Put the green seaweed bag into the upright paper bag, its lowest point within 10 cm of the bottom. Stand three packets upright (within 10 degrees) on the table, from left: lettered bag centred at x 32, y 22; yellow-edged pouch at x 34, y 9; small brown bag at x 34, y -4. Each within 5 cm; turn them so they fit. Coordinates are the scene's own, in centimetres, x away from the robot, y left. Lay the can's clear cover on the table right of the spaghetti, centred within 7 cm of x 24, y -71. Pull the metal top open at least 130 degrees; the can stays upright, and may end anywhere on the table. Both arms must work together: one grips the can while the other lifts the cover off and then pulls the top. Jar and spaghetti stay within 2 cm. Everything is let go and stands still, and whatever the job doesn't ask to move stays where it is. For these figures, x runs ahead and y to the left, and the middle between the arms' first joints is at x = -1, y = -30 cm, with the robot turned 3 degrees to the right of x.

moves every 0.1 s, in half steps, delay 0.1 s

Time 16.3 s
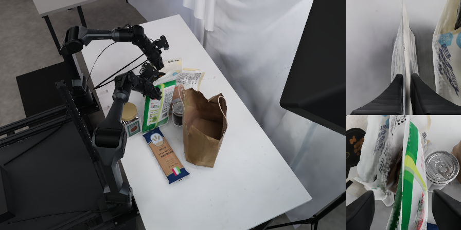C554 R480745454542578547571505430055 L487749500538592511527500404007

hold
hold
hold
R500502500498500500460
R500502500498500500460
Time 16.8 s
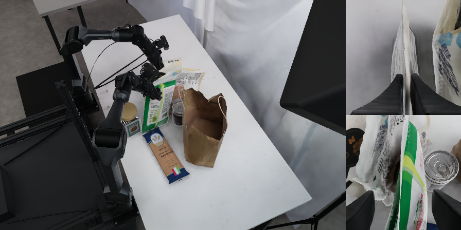C554 R481745453541578547571505430048 L487749500538592511527500404007

R500500500498500500460
R500498498500500500478
R498500500500500502483
R498500502500500502484
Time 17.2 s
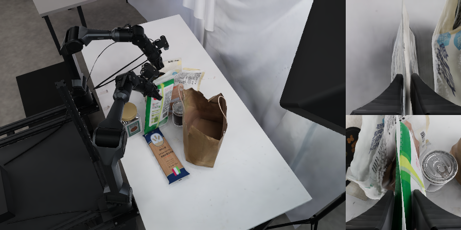C554 R481746453542578546571504430017 L487749500538592511527500404007

R498500500502500502485
R496500502502500502485
R494472499504502500490 L491492513
R492442497506500495490 L482482524
R493416495509502493490 L475480530
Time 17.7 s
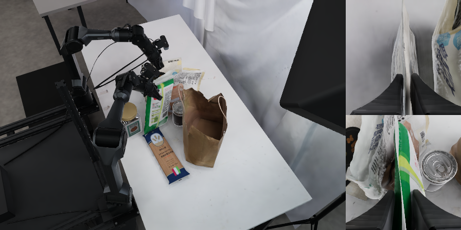C554 R481745453542578546571504430016 L487749500538592511527500404007

R493398495513500489490 L471482533
R497390492515500487490 L471488529
R501412492511500487490 L478496518
R507410491512500483490 L478498518496498504494
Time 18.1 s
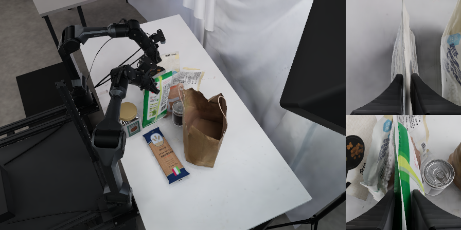C554 R479735454543576549570506429016 L484744505540591512527501404007

R509404493514500481490 L476498520
R511390493518500478490 L470498525
R511408493516500480490 L476500518496498504494
R511408489516500478490 L474506519496498504494
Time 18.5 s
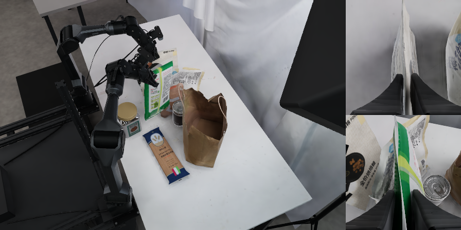C554 R480721455549568554570506429016 L481742510540591513528501404007

R511402487518500478490 L472512521496496504494
R513388485522500476490 L468512527496496504494
R511406485518500480490 L474512521496496504494
R508406475518500478490 L476510520
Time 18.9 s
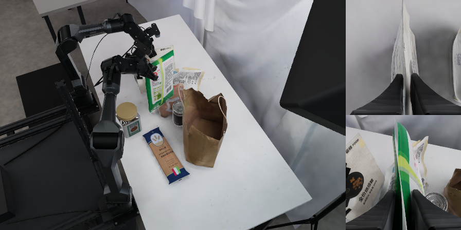C554 R481711456553561559571506430016 L477742513540591513530501405007

R503404466518498478490 L474510521496496502494
R500392460520498476490 L472512525
R503408464518498480490 L478512518
R500412456518498480490 L480510520496498500494
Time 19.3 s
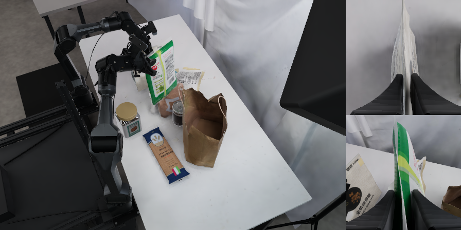C554 R481698453558550565572506431015 L473742518539591514532501405007

R493414448518498480490 L480510522496496500494
R490406441520496478490 L476508526
R493424450516498482490 L482508520
R493426448516498482490 L480508520498498500494
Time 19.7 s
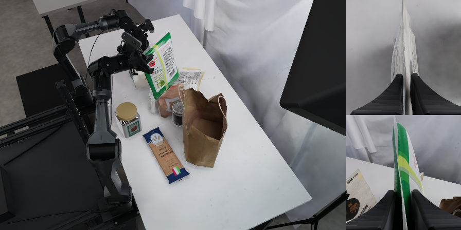C554 R480687447560540570574506433015 L470743522539591515534501406007

R489424447516496480490 L478510522498496500494
R486418439518496480490 L474510527
R490412433520496480490 L469510535496494500494
R495412428520496478490 L466510541496494500494
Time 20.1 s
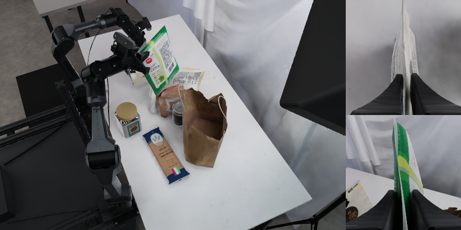C554 R477677441560530574576506436015 L466743526538591516536501407007

R505416425518498480490 L462510546496494498494
R511420425516498480490 L460510546498494498494
R523428422516498482490 L462510544498494498494
R533432421517496484490 L464510544498494498494
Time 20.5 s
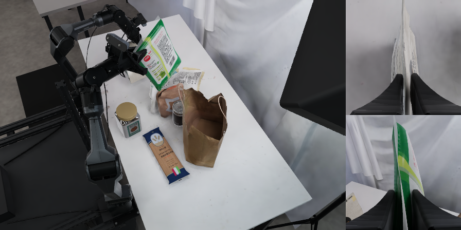C554 R477667432560520577578506437015 L460743533538591518540501408007

R545442421515496487490 L464510544496494498494
R553454425511496489490 L462510546496494498494
R558466432509496493490 L462510546496494498494
R558474436508496495490 L464512544496494498494
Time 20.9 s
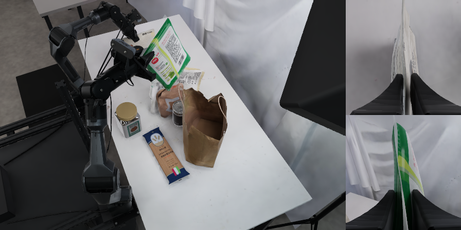C554 R486658420561512579579507439015 L453743543538590521544502410007

R559480442506494495490 L466514543496494498494
R559480442506494495490 L466514545494494499494
R555480445508492495490 L466514547494494499494
R551478447508492495490 L466514547496494498494
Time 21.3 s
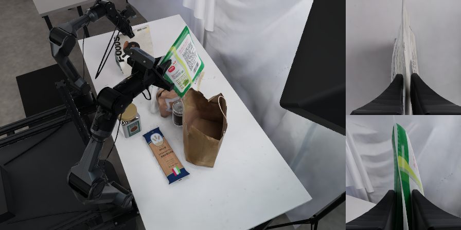C554 R499658410561512579578510438015 L446743550538590523548502412007

R550490455505490493490 L466512545496494498494
R555506463500490496490 L466512545494494499494
R549536485492488499490 L468512547494494497494
R540560502486488501490 L468512545494494497494
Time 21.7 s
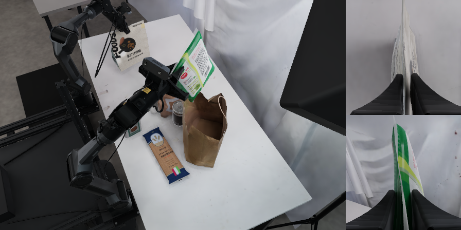C554 R508656401558508581580511441015 L440744559537589525552503415007

R534578515482490502490 L468518543494494497494
R532584519480492502490 L468522541494494497494
R519554514488494499490 L480520526492498499494
R515546515490494497490 L488524519494498497494
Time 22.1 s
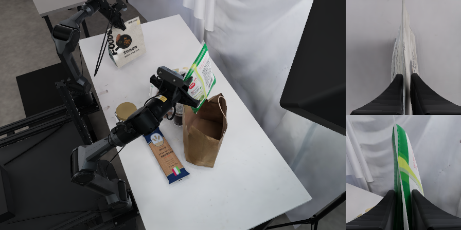C554 R514669403553518583583509445014 L433745566536589527556503417007

R515542515490496497490 L491524515494498497494
R515542515490496497490 L493526515494498497494
R513528509492498497490 L495526511494498497494
R515526507491498495490 L499528506494500497494
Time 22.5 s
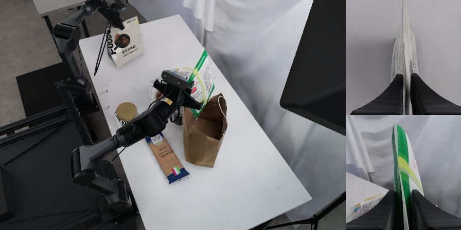C554 R515677405549523584585507448014 L431747569536589527556502417007

R513524507493498495490 L502528502494500497494
R513524507493498495490 L504528500494500497494
R513520507494500497490 L504528500494500497494
R511516505496500496490 L504526498494500497494
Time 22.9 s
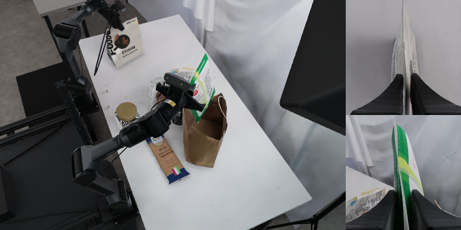C554 R517681406548526584586504449014 L431749570536590527556503417007

R509514505496500496490 L504524498494500497494
R510516503494500497490 L502524498494498497494
R511516505494500497490 L502524500494498497494
R508512501 L504522500494498497494
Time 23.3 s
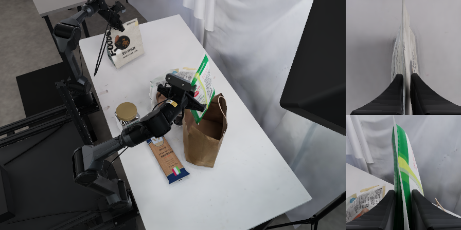C554 R518684407547528584586504450014 L431751570535590527556503417007

R506506501 L504518498494500497494
R506502499 L504516498494500497494
R504500500 L504516498494500497494
R504500500 L504516498494500497494
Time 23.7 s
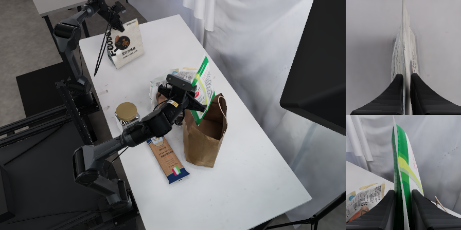C554 R518685407547529583587503450014 L431751570535589527556503417007

R506500499 L502512496494500497494
R504500500 L502508498
hold
hold
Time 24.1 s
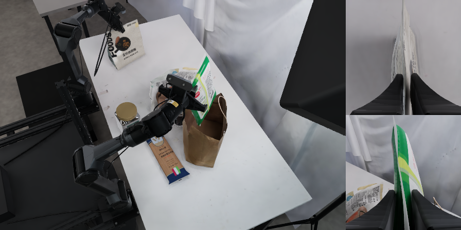C554 R518685407548528583586502450014 L431753570537589525556500417007

hold
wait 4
R506512501 L500500498500500500540
R510522503496500502490 L500500498500500500540
R513530505494500503490 L498498498500500500534
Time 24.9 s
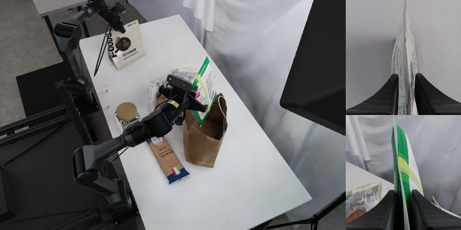C554 R519686407548529583586501449014 L432752570538589525556500417025

R513530507494502505490 L496498498500500502514
R515536507494502505490 L485478489
R519538506494502505490 L474458480
R519538508494502505490 L469438465
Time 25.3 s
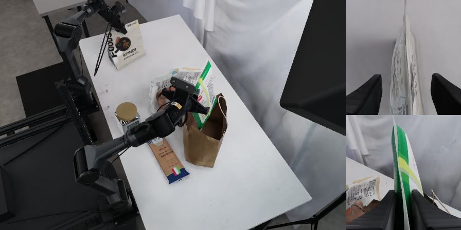C554 R521691408548533581586501449014 L431750570538589526556500417049

R517536508494502503490 L470430455
R513526505 L476446458
R513528505494500501490 L499470450496504504500
R513530505494498503490 L518488440496506504500
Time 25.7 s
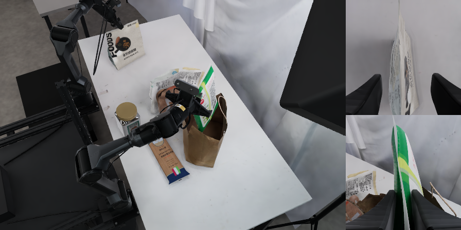C554 R524697409548536580585501448014 L429739565540588527556500417049

R515536507494498503490 L536500430498506504500
R515540507494498505490 L543508424498508502500
R515540509494498503490 L545510425498506502500
R515538509496498502490 L546508431500506502500
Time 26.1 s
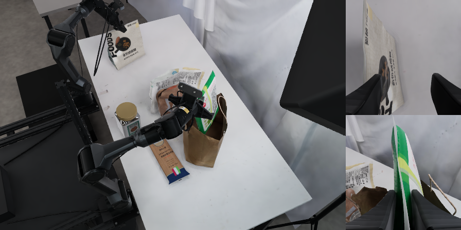C554 R526704409547540579586501449014 L436737555542588525552499415049

R515536509496496502490 L546508433502504502500
R513536509496496504490 L546508435502504502500
R513534509498496504490 L546508435502504502500
R513536509498496504490 L546508435502506502500
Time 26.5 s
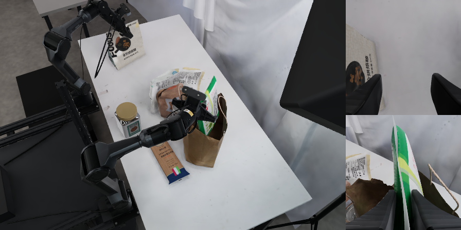C554 R528710410545544578587500450014 L444737545544587523549499413049

R513536507498496504490 L546508437504506504500
R513536507499496506490 L546508437504506504500
R513536505501496506490 L546508437504504502500
R514534503501496506490 L545508440504504502500
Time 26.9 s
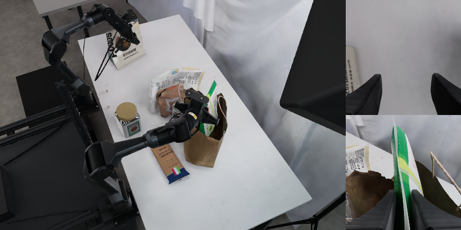C554 R530718412541547578588501453014 L455738532545587522545499411049

R516534502 L545506440504504500500
R516534500500498504490 L547506441506504499500
R514536501501498506490 L547506441506504501500
R514536499499496506490 L549508441506504501500
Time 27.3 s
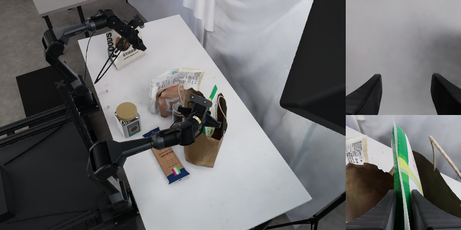C554 R532724412539549578589503454014 L464737521548585521542499409049

R512534499501496506490 L551510443506504501500
R510534499501496506490 L553508445506506499500
R508532499501496506490 L555506445506506499500
R506532501501496506490 L555504445506506499500
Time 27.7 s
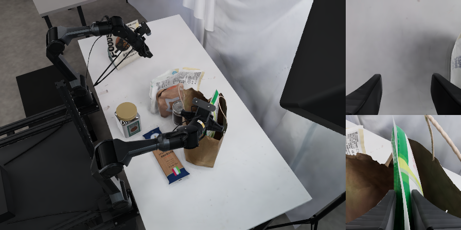C554 R534731412536551578590504456014 L472738510549585520538499408049

R506532499501496506490 L557504444506506499500
R506530499503496506490 L555504445508506499500
R506530499502496504490 L555504445508506499500
R506528499502496504490 L555504445508504499500
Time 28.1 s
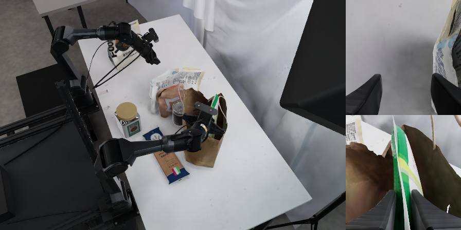C554 R536737412533553578590506458014 L482738499551584518534500406049

R502518500 L537504466506502499500
R504514498 L531504469506502501500
R504512498502498504490 L529504471506502501500
R504514498 L531504469508504501500
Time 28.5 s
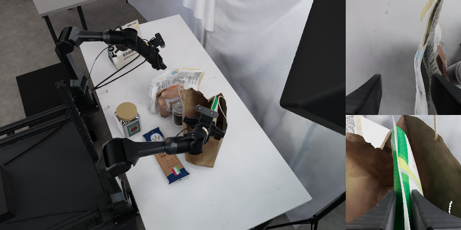C554 R536741412531553579591507459014 L489738492553583518532500405049

R502508498 L518508482508502503500
R500506500 L513508487508502503500
R500504500 L511508489506500503500
R502506500502498504490 L511506489506500503500
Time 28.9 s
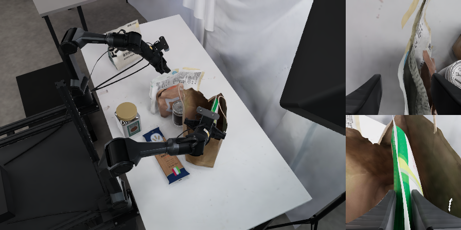C554 R537744412530554579591507460014 L493738487554583517530500405049

R502504498 L511506491506500503500
R500502498 L509506493506500503500
R500500500 L508506495506500503500
R500502500 L508506495506500503500
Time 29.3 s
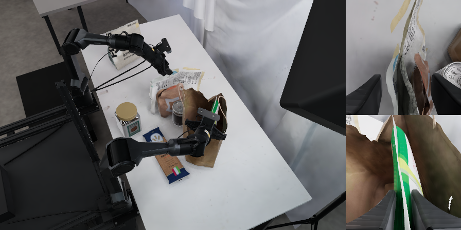C554 R537745412530554578591508460014 L496738484554582517529500404049

R500504500 L506506495508500503500
L502508500508500503500
L498508504506500503500
L497506506506500503500
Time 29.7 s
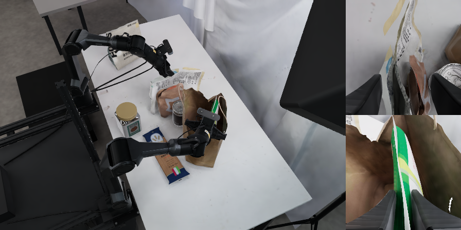C554 R537745412530554579592507461014 L497739482554582517529500404049

L497506506506500503500
L497506506506500503500
L497506508506500503500
L497506506506500503500
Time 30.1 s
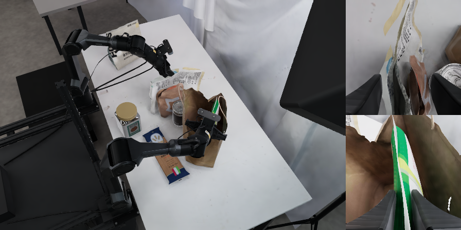C554 R538745412530553579591508460014 L497739482554582517529501404049

L496506504
L498504502
L498504500
hold
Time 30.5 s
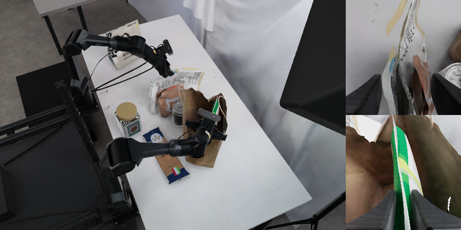C554 R538745412530553579591508460014 L497739483553582519529504404049

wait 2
R498500500500498502533 L505512506496500504500
R498498500500498502533 L509524511493502507500
R498496500500500502524 L513532515489504509500
R502490498500500498505 L518532516487504509500
